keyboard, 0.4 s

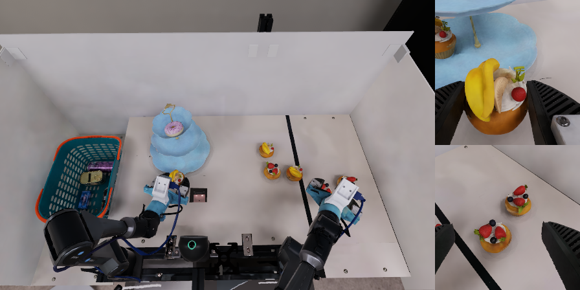R 403 772 283, 52 58 63, 77 0 -63, 93. L -156 863 370, 26 44 86, 96 0 -29, 61. Camera 935, 0 85 52, 100 -1 0

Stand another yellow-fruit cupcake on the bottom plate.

L> a49 f3 w9 q13 x26
